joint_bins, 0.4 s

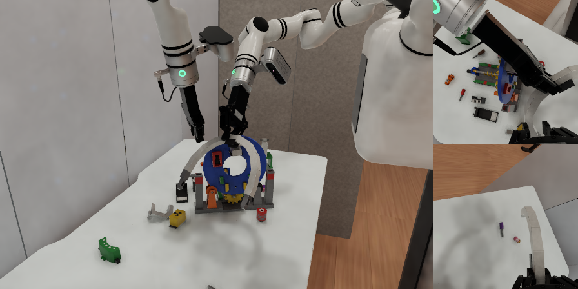R joints 62 84 49 78 -68 51 240, 336 77 247, -1 75 -66, 40 61 69, 17. L joints -96 -65 9 -57 -161 62 -54, 404 100 258, -2 -34 -94, -66 71 -25, 25. Camera 117 763 515, 32 -88 -37, -94 -34 0

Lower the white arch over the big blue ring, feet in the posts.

128 128 128 128 128 128 128 0 154 164 115 101 110 120 147 99
